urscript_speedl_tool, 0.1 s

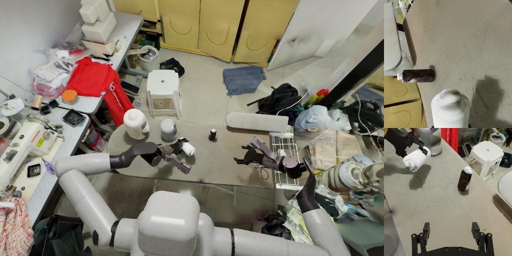R 255 978 351, -64 62 46, 59 1 81, 70. L -25 1064 425, 57 68 46, -36 71 -61, 50. Camera 1144, 1 89 45, 100 -2 0

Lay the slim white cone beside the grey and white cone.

speedl(in_tool([0.000, 0.000, 0.000, 0.00, 0.00, 0.00]), a=5) # right
rq_move(0) # right
speedl(in_tool([0.014, -0.041, 0.046, 0.30, 0.12, -0.65]), a=5) # left
rq_move(224) # left
